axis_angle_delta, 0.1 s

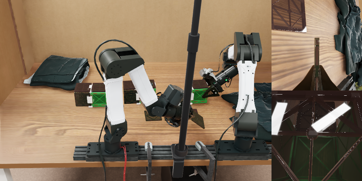R 379 -171 45, -6 76 -65, 100 8 0, 78. L 154 -79 72, 45 -72 -52, -8 -62 78, 6. Camera -862 171 862, 84 -1 -54, -1 -100 0

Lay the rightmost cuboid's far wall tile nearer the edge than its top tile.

right position: 0.0 -0.8 -0.1; rotation: -0.53 -0.84 0.09 0.7; gripper: 6.8
left position: 0.1 0.6 -1.7; rotation: 0.00 0.35 0.94 4.3; gripper: 0.0
